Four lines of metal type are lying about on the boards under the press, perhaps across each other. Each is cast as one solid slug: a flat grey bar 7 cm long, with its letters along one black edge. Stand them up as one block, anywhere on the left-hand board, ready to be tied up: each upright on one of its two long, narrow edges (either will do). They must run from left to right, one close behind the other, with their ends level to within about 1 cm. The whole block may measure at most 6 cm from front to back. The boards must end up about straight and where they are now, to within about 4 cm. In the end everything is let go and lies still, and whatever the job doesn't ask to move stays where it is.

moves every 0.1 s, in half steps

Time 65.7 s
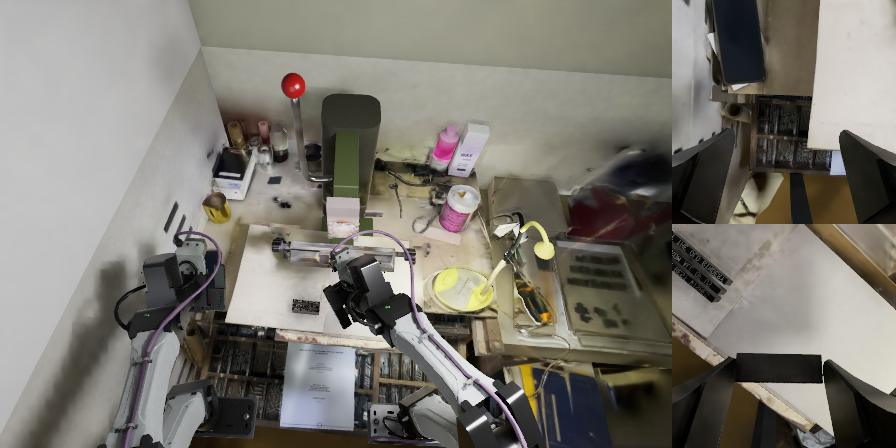C557 R515716332467581549580496560069 L429711339504571570600499495087

R463482453469400468490
R468482456473398467490
R471486462477396463490
R475488465478396459490
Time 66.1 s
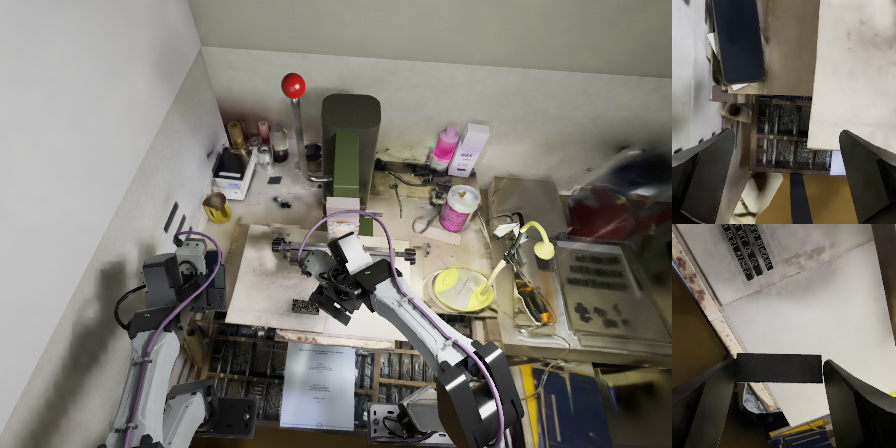C557 R510713332465590526549494587069 L429711339504571570600499495087

R478492473484394454490
R481494476489392451490
R484498484499390448490
R485500492505390445490
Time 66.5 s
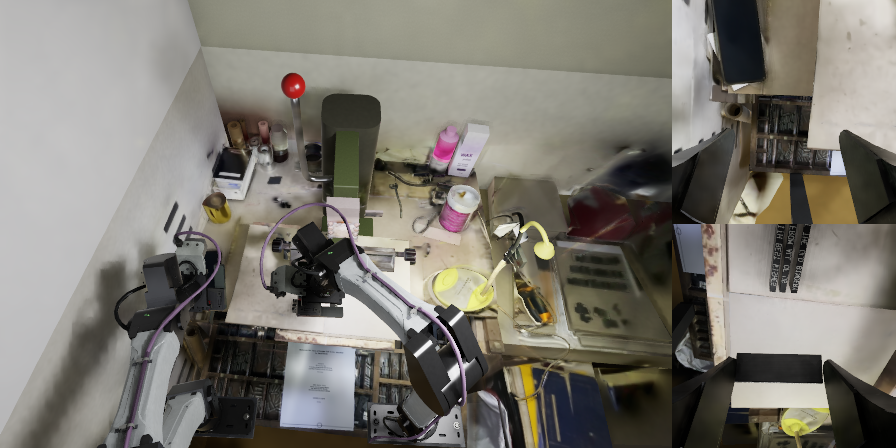C557 R501712332478597507490490599069 L429711339504571570600499495087

R482504498515390446490
R475508505525392448490
R468512500534392453490
R460514501541394458490
